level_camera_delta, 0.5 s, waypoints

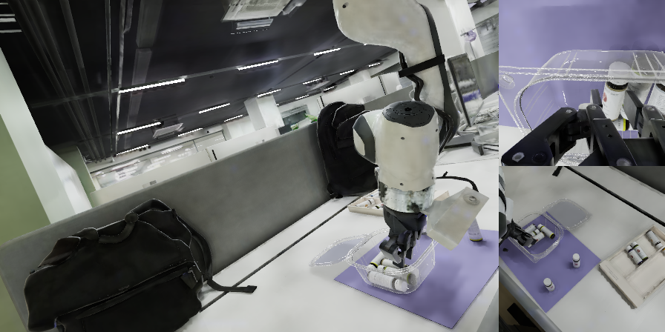R 229 344 530, -8 91 41, -89 12 -44, 29. Camera 388, -2 6 100, 93 37 0

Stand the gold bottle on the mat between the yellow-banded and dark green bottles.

R511505506500500500499
